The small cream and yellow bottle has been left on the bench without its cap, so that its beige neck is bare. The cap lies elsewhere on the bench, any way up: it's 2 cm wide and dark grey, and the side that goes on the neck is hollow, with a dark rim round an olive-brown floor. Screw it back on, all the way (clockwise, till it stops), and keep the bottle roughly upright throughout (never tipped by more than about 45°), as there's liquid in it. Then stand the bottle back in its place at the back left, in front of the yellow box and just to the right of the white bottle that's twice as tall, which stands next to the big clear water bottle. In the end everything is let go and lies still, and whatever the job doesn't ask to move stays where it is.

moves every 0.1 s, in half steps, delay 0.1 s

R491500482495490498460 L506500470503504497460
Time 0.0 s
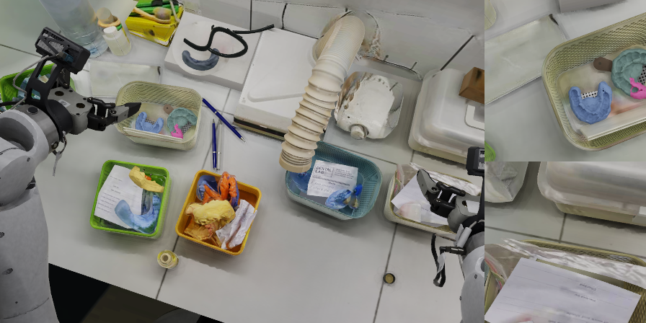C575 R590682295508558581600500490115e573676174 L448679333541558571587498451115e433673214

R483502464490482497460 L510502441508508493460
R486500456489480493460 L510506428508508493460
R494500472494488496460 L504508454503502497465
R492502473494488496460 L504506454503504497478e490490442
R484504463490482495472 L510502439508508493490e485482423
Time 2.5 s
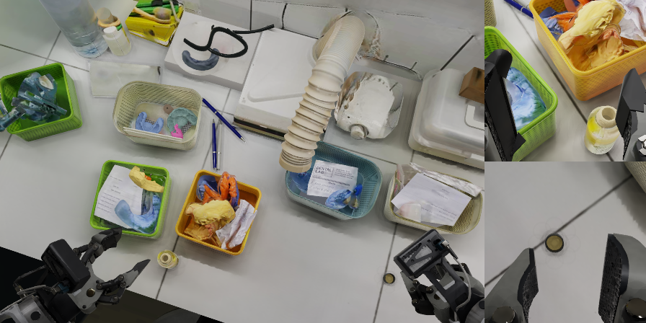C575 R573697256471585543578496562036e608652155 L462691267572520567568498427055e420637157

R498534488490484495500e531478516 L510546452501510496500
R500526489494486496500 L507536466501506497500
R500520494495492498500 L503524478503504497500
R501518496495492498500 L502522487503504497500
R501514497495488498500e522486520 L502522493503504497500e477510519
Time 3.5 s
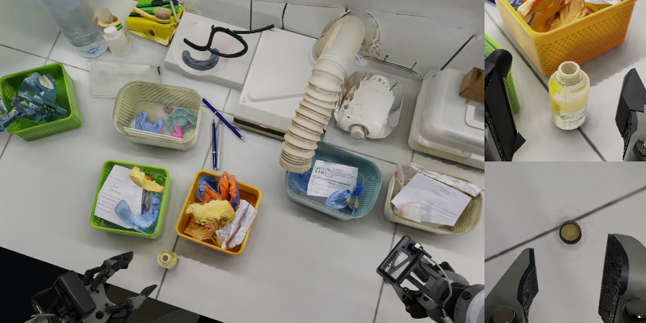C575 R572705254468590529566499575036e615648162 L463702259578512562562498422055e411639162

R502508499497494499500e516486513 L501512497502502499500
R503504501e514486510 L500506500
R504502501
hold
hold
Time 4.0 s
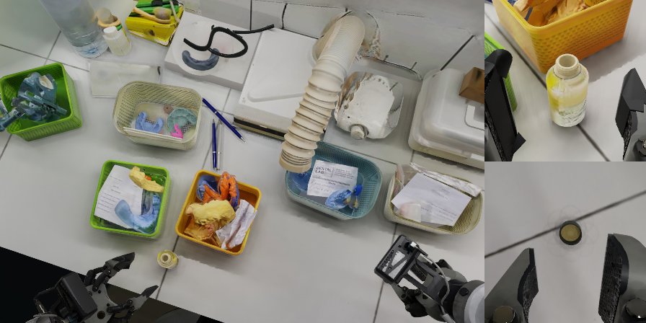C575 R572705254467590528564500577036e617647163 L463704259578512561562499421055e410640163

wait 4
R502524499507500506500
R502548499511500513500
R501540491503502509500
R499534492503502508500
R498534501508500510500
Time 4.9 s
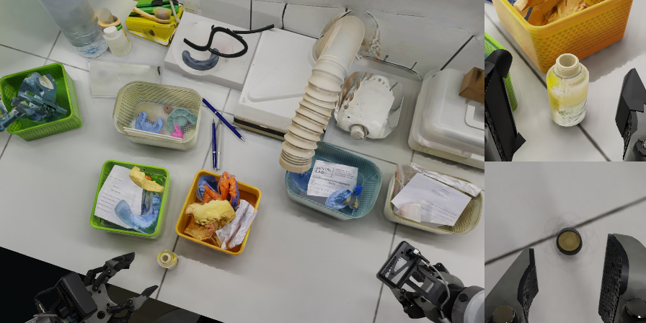C575 R573712255462586534564498577036e615648159 L463704259578512561562499421055e410640164

R500540494506500511500
R501522496502500506500
R499518496501502504500
R498516501504500505500
R497520497503500508500
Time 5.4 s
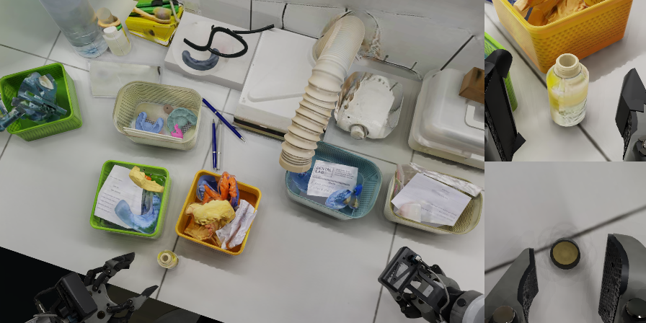C575 R573719254457582537564499577036e612649157 L463704259578512561562499421055e410640164

R497518499502502506500
R497516499502500506500e506492500
R497514497504500505500e511488502
R503516497
R501512496
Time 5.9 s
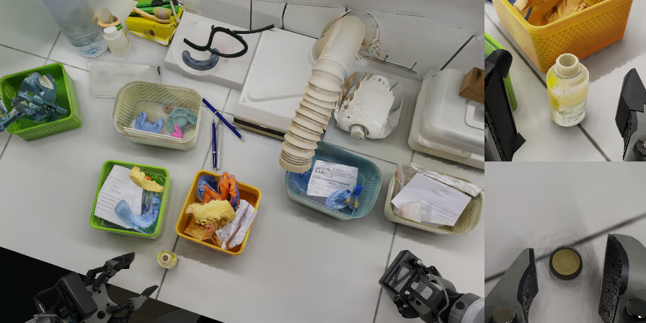C575 R573723254454580539564499577036e612649156 L463704259578512561562499421055e410640164

R499504498
hold
hold
hold
R498502501501500502464
R498502501501500502464
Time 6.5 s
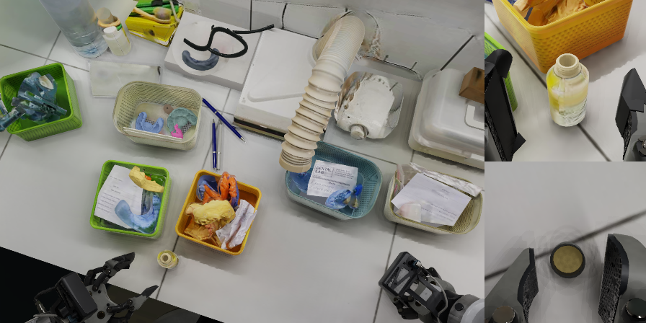C575 R573723254454579539564499577021e612649156 L463704259578512561562499421055e410640164

R499502498500500500478
R499500498500500500483
R499500498500500500483
R499502498500500500483
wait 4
R498490494491498488490
R497480491481496477490
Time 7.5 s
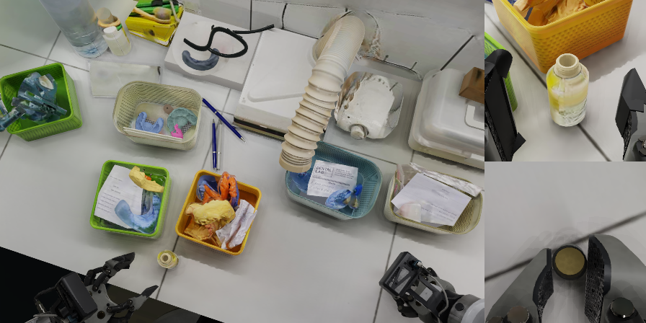C575 R573723253457582537565500576018e613649158 L463704259578512561562499421055e410640164

R493476492479494471490
R492474501483496472490
R490476502484496474490
R489480500484494474490
R488482502484494474490
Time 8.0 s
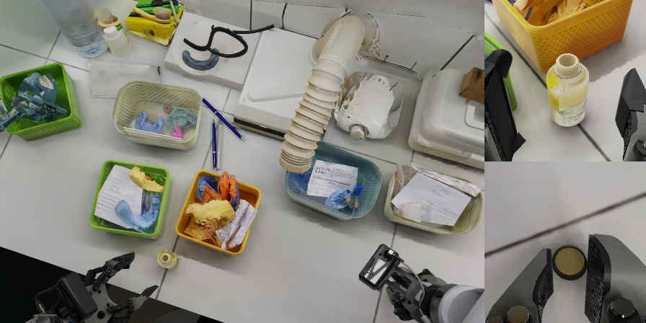C575 R574720250481597517562498578018e615651169 L463704259578512561562499421055e410640164

R486484503482496475490e501516572
R486486503482496475490e539472601
R494488500483494472490
R511492500482492468490
R515494501481492466490
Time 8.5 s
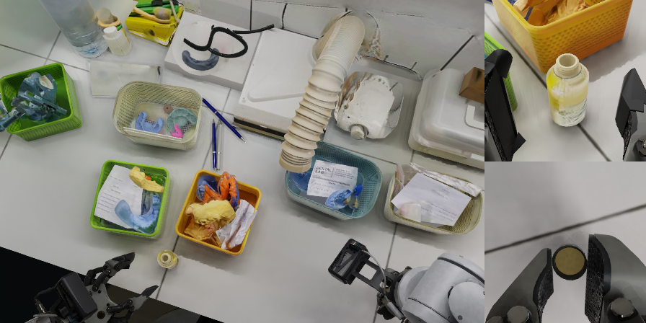C575 R569718247502600498560500580018e618646193 L463704259578512561562499421055e410640164

R517494505481494464490e507396659
R513494506481494464490e479402659
R512496510483492464490e455416644
R508500510483492466490
R501504504482492468490
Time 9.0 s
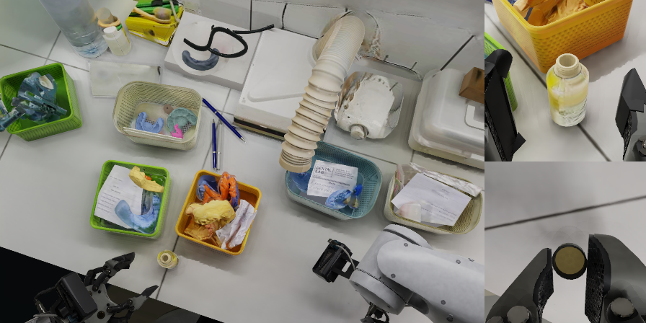C575 R571719245530593479557500582018e614627226 L463704259578512561562499421055e410640164

R500508500483494470490
R500514500483494470490
R499518498480494469490e391482576
R499510503489494481525e429488545
R500502511500496494525
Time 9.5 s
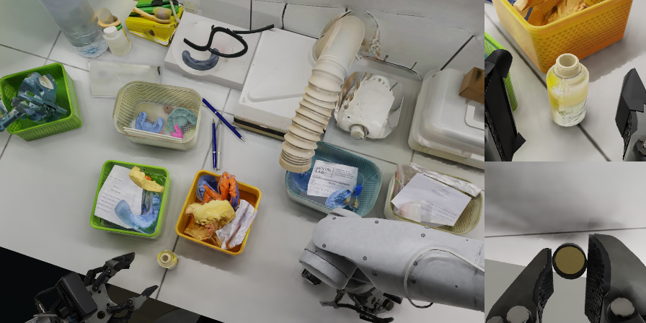C575 R571722243552579467554500584029e595622245 L463704259578512561562499421055e410640164

R499500504502500499520
R501500502500500500505
hold
hold
hold
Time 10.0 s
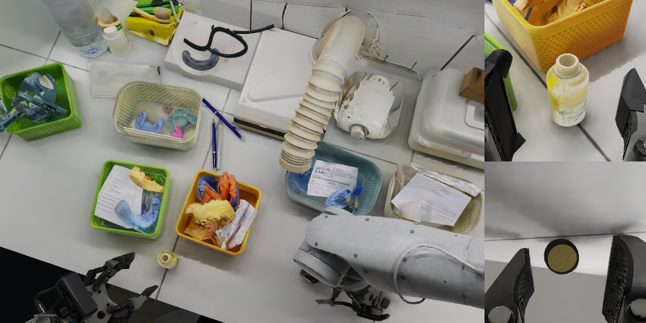C575 R571722243552579467554500584041e596619245 L463704259578512561562499421055e410640164

R500490500509500514500
R500482500518500527500
R506476498521502533500e574434462
R508478497521502533500e571434455
R512478498522502530500
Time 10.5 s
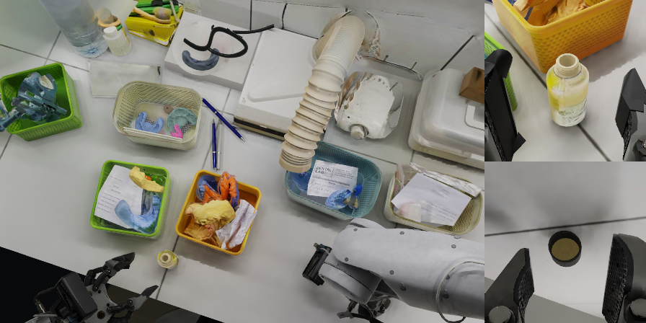C575 R570719244533592480553499585041e606613238 L463704259578512561562499421055e410640164

R509482495521502533500
R507484491519502534500
R507486491521502533500
R506490493521504533500
R505492492518504532500
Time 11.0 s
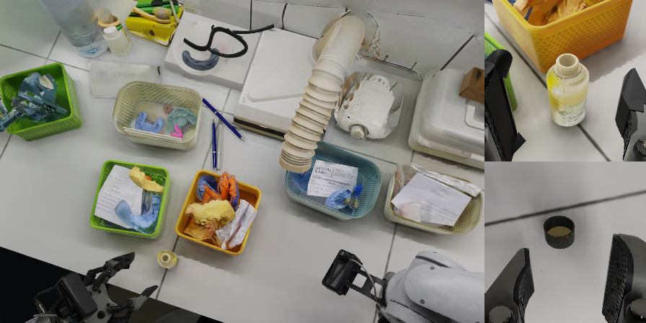C575 R571717244501600501553499585041e624606215 L463704259578512561562499421055e410640164

R506492493518504532500
R506494493521504533500
R508496493521504533500e530520372
R507498491519504534500
R506504493519506534500
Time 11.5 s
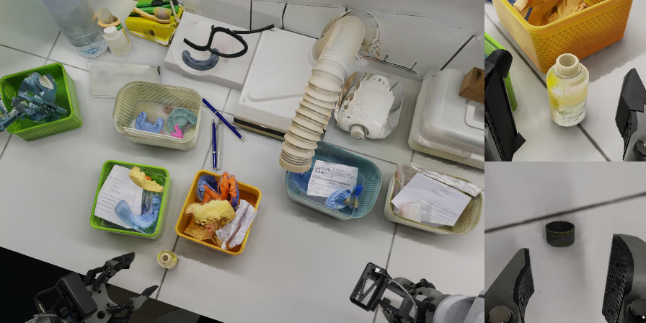C575 R571716243470594519552499585041e632608191 L463704259578512561562499421055e410640164

R511510494519506534500
R511508494511506517500
R511506494501506502500
hold
R497498499
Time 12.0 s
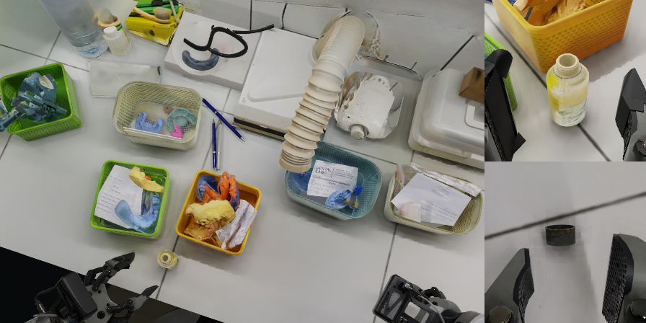C575 R573717242461589526554499584041e633610180 L463704259578512561562499421055e410640164

R496498499
R496498501
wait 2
R491508499
R482518498
R486528497
R493534494
R498522494498498501460
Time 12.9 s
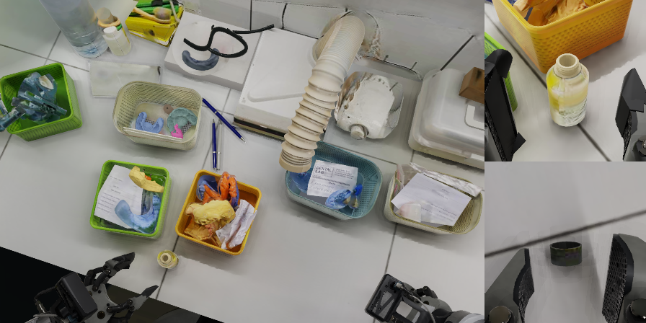C575 R571722243461588527555499584041e633610185 L463704259578512561562499421055e410640164

R498508494498498501460
R500502500500500500472
R500502500500500500483
R500500500500500500483
R500500500500500500483
R502494499491500486490
R502488499483500472490
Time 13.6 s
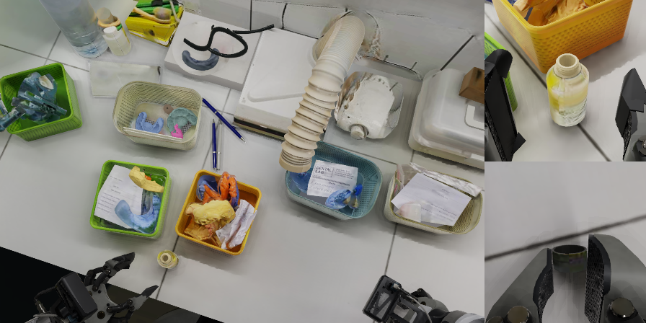C575 R571723242464591523555500584018e632610190 L463704259578512561562499421055e410640164

R496486501482498468490
R491484503481496471490
R491488503480496469490
R491490505482496468490e471504589
R489494504480496469490e465510590
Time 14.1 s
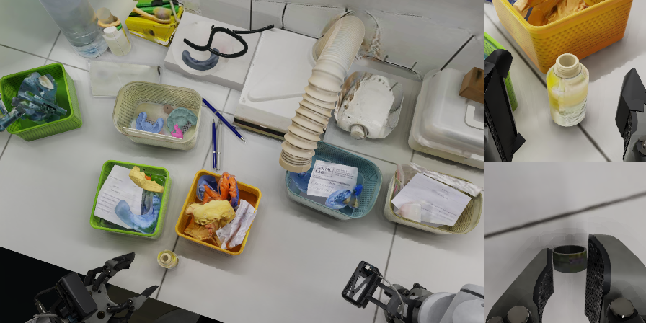C575 R572720241497600502555499583018e627609211 L463704259578512561562499421055e410640164

R491496503480498469490
R491498505480496469490
R492500503480496469490
R493504505480496469490
R495506504480496469490
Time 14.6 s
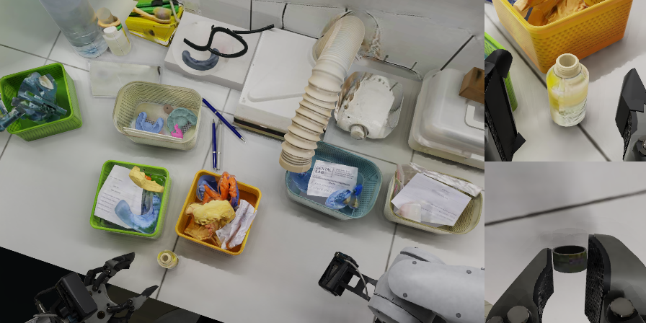C575 R572719241523596485555500584018e615612230 L463704259578512561562499421055e410640164

R495506504480498469490
R493508505479498467490
R493512505479498467490e399512569
R492516503480498469490e394512560
R501508508491496480518
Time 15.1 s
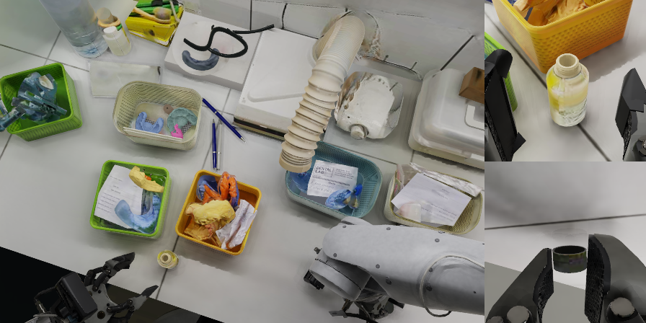C575 R571721241550580467555500584018e597616245 L463704259578512561562499421055e410640164

R498504505498498494518
R500500500499500498515
hold
hold
hold
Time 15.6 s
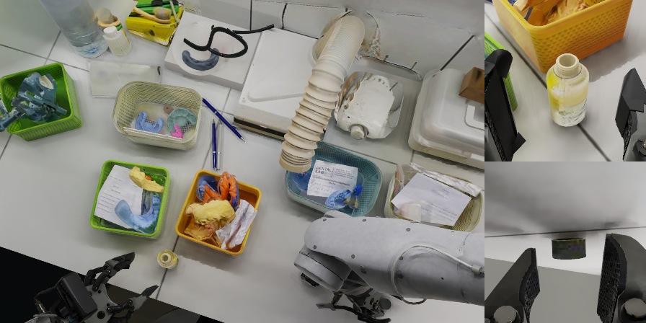C575 R571721242552579467554500584035e592616248 L463704259578512561562499421055e410640164

hold
R500496500509500514500
R500492500516500526500
R502486499519502529500
R503486501520502531500e562448465
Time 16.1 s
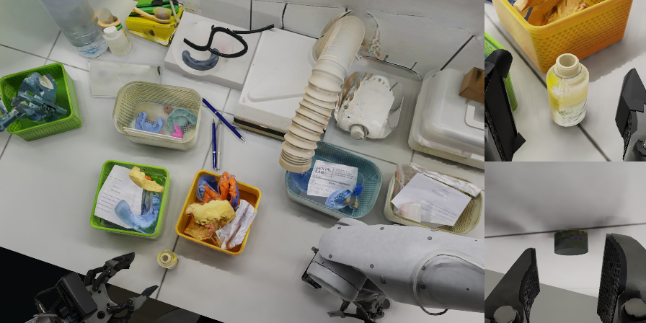C575 R571721242540588475553499585035e599612243 L463704259578512561562499421055e410640164

R502486499520500531500e563452456
R506484500518500527500
R501486497517502530500
R502486499520502531500
R501484497520502531500
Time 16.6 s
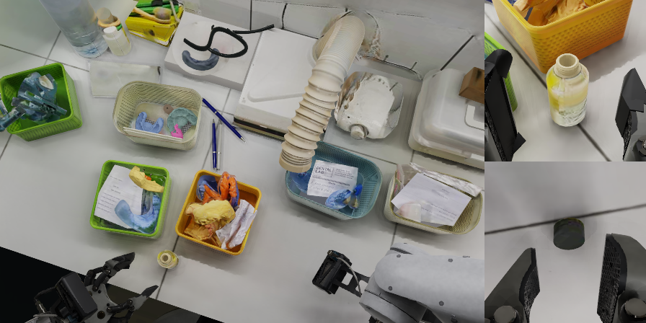C575 R570719243514599493553499585035e614604231 L463704259578512561562499421055e410640164

R501484496517504530500
R501490497511504517500
R503496497502502506500e516504475
hold
hold
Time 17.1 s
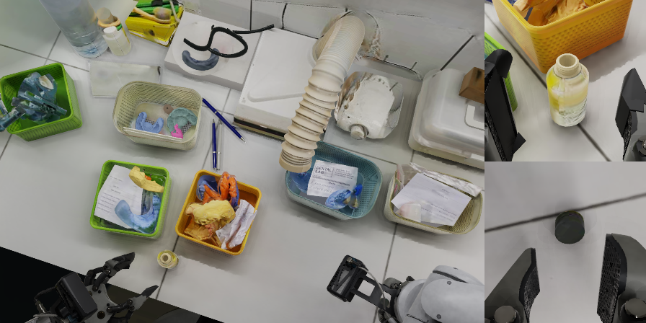C575 R570717242500600500554500584035e623602219 L463704259578512561562499421055e410641164

hold
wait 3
R500510500 L505520502500500500493
R500522500 L509540507500498500493
R503528501 L517546513
R502526499 L521540518
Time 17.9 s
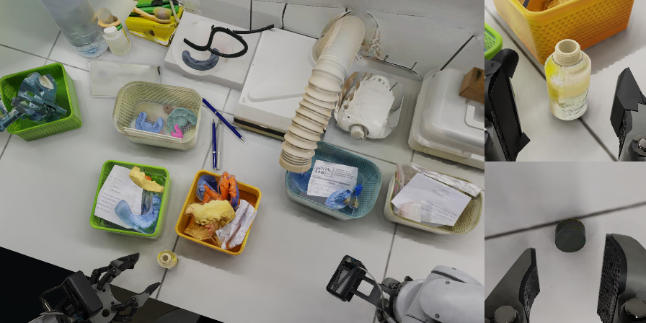C575 R570721242500600500554500584035e623604220 L465711261578512562562499422048e411644166

R502518499 L516524513
R500512500 L516516513499498498500
R501510502 L517516513
R501508502 L519514512
R501506502 L515512512
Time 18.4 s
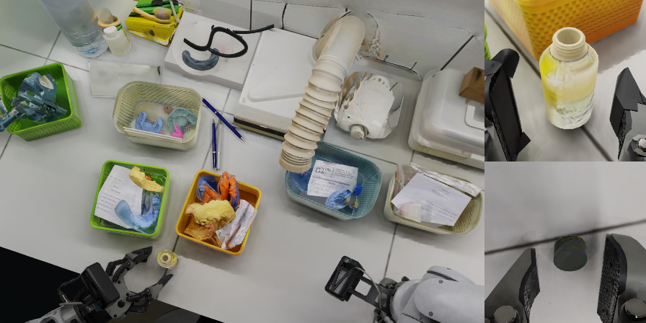C575 R570723242500600500554500584035e622606221 L469715263578512562563498422048e414649169

R501506502 L512508509500498500500
L509506507
L511506507
L512506509
L512506509500498500500
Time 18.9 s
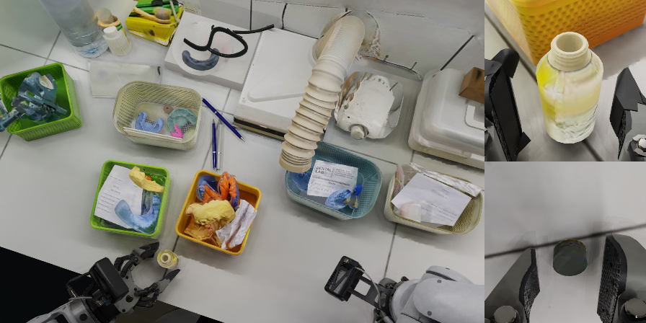C575 R570724242500600500554500584035e622606222 L472717266577512563563499423048e416652171

L508504505
R500500500500500500465 L505502502500498500460
R500500500500500500465 L501500502500498500460
R500500500500500500479 L500500500500500500466
R500500500500500500483 L500500500500500500467
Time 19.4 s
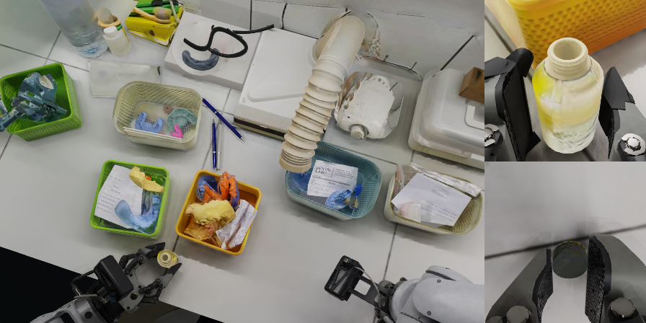C575 R570724242500600500554500584019e622606222 L472717266576512564564499423035e416652171

R500500500500500500483 L502500499500500500467
R500500500500500500483
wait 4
R500486500 L500486500
R500472500 L500472500
R500460500 L498460501
R500454500 L498456501
